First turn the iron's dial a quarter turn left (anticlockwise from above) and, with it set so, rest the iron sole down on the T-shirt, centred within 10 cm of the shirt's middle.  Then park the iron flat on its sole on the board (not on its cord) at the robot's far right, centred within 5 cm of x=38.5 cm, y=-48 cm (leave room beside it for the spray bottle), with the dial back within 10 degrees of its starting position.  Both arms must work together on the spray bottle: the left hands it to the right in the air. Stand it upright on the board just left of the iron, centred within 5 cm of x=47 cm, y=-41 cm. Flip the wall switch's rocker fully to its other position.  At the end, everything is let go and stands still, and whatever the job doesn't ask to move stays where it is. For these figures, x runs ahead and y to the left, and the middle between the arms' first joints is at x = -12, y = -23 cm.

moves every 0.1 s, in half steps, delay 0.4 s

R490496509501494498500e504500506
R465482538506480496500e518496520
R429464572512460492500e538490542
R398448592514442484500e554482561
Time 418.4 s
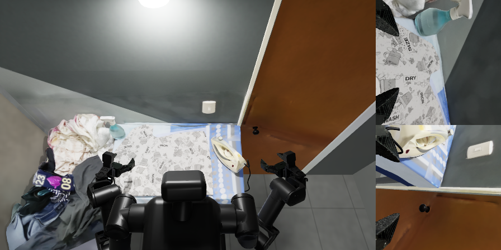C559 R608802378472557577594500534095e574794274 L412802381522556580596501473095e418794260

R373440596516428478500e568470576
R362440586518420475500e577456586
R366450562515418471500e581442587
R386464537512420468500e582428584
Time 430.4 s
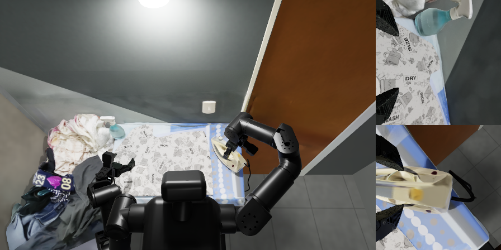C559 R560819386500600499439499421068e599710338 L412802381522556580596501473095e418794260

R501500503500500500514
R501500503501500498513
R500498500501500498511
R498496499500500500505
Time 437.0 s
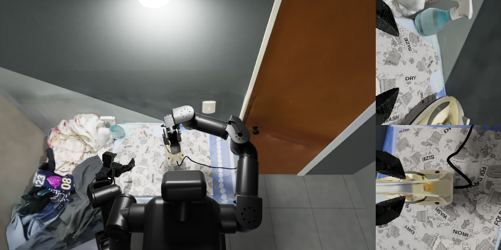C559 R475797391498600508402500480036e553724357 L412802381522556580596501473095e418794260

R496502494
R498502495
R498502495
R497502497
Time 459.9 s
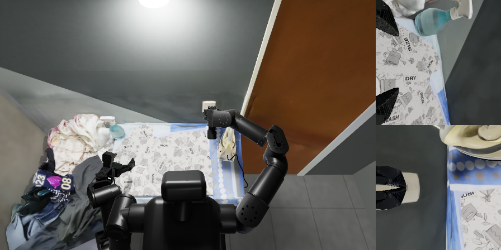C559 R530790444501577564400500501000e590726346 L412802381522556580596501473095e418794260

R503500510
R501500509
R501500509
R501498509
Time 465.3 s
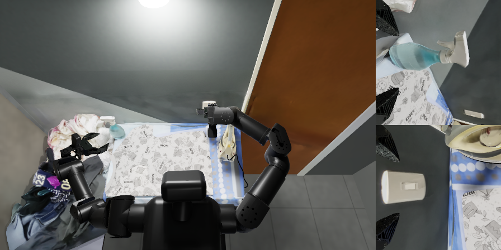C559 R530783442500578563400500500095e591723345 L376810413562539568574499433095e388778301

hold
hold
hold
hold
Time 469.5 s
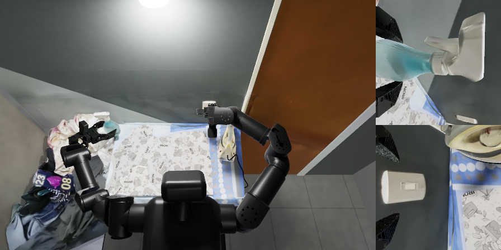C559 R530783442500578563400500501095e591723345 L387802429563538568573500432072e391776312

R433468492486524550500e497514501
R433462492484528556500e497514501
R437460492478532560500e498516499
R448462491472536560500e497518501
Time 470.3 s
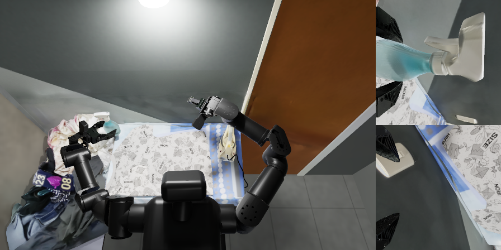C559 R509770440468579552428444541095e591727345 L387802429563538568573500432072e391776312

R480504463450536543500e498518499
R481512453448534538500e498518499
R482514444448528532500e498518499
R484516439450524526500e499518497
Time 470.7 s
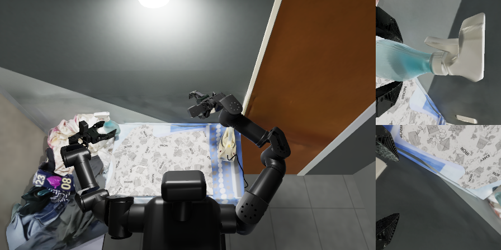C559 R503768436453578541464441572095e590730345 L387802429563538568573500432072e391776312

R485516437454518521500e499516497
R486512439460514517500e501514498
R489508449467510514500e501510498
R489504460478506509500e501508498
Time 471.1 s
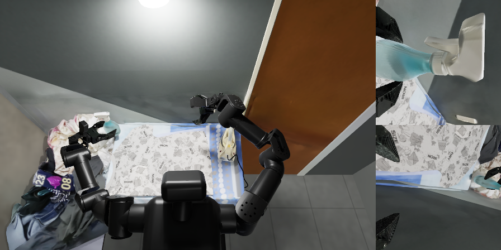C559 R500771424440577522500473596095e590733345 L387802429563538568573500432072e391776312

R494502476485504505500e498504499
R495500490495502502500e498502499
hold
hold
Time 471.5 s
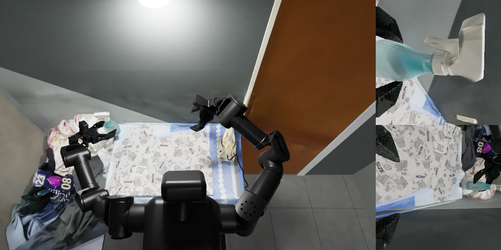C559 R498774413434575508509497600095e590736345 L387802429563538568573500432072e391776312

hold
hold
hold
L514504503e504504500
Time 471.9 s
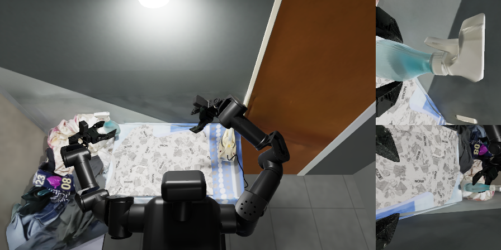C559 R498774412434574507510500599095e590736345 L387802429563538568573500432072e391776312

L553516513497502501490e515512501
L608534525492506504490e530524500
L669548526492510505490e543534499
L719548519494514504490e555544495
L758544501497518503490e565548490
L778528479497518501490e571546486
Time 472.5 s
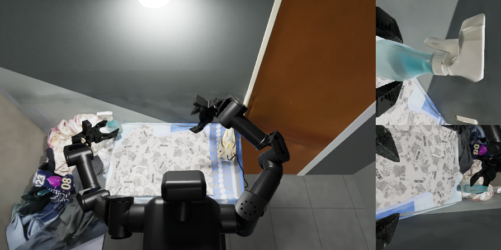C559 R498774412433574507510500599095e590736344 L396805432563539567573500432072e395779311

L786508454500518500490e575544483
L774486433503518499490e573540480
L745470420506516496490e568532478
L702458419507514494490e557526478
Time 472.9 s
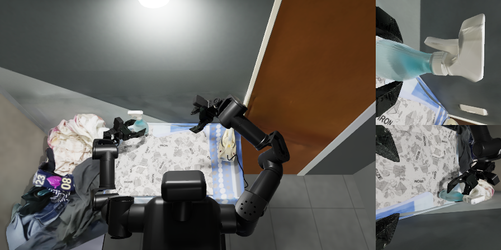C559 R498774412433574507510500599095e590736344 L444813434567543560567499426072e406787310

L650462427504510495490e544518484
L589472454503506497490e527510491
L535490479e512504496
L506500496
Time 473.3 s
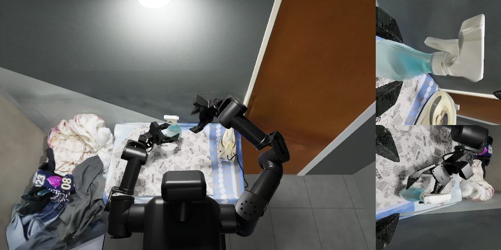C559 R498774412433574507510500599095e590736344 L492808421574539555560500420072e418793306

hold
hold
hold
R498498499500498500460
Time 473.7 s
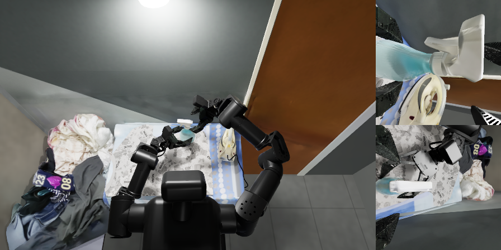C559 R498774412433574507510500599095e590736344 L503804415576537553558500418071e423795304

R494498498498494499460
R494498500500496500460
R496498500500498500460
R498498499500500500460
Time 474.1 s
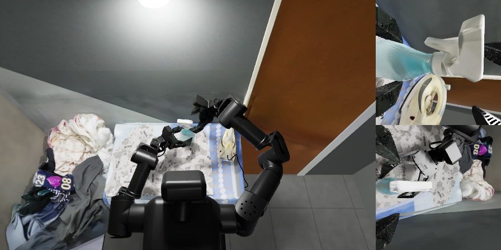C559 R498773412433574507510500600092e590736345 L503804415576538554558500418071e423795304

R500498500500500500460
R500498500500500500462
R498498499500498500477
R499498502500500500480
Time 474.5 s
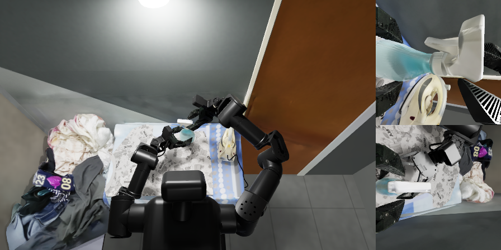C559 R497773412433574505508501600038e589736345 L503804415576538554558500418071e423795304

R499498502500500500480
R499500502500500500480
hold
hold
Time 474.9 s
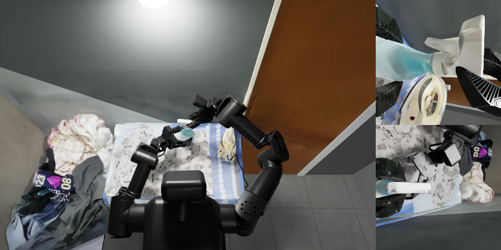C559 R497773412433574505508501600021e589736345 L503804415575538554558501418071e423795305

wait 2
L503502499498500499524
L503500499498500499524
L501500498500500500522
L496506500499500502512e478494507
L470484483e457492495
L442458466
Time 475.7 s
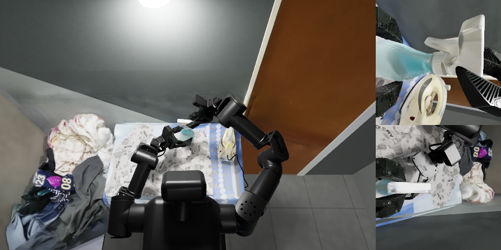C559 R497773412433574505508501600021e589736345 L503804415576537553558500418083e422795305

L426438452
L418438446
L448462468
L480488491
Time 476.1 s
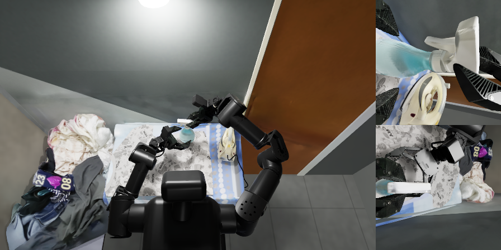C559 R497773412433574505508501600021e589736345 L499800411576538553557500418095e418794303

L500504496
hold
hold
hold
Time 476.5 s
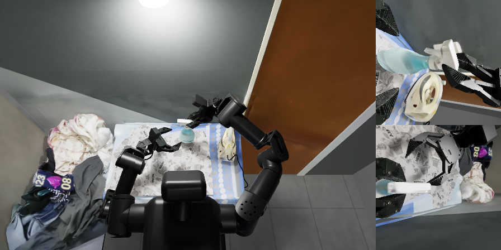C559 R497773412433574505508501600021e589736345 L489791405576538553557501418095e411793299

hold
hold
hold
R518504515501510503490e509508493
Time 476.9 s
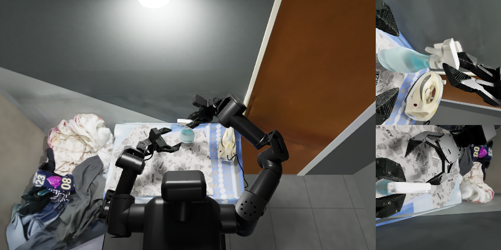C559 R497773412433574505508501600021e589736345 L489792404576538553557500418095e411793299

R569516551500532504490e527522478
R637540585499558504490e547538460
R686558590497572501490e556542446
R693562567494566498490e554536445
R641548533495544496490e536524460
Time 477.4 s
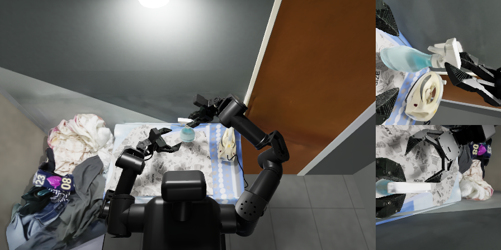C559 R502774416433573512517500599021e592738343 L488792404576538553557500418095e411793299

R562526510496518499490e516512480
R511510498
hold
hold
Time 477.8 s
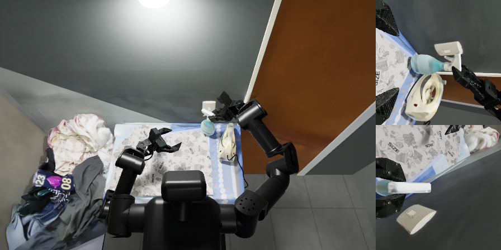C559 R536783431445574538557500582021e600743335 L488792404576538553557500418095e411793299

hold
hold
hold
R498504499
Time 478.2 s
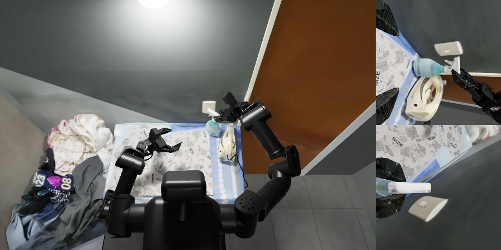C559 R538784431445575538558501581021e601744333 L488792404576538553557500418095e411793299

R498506499
R500510500
R500510500
R500510500
R502508501
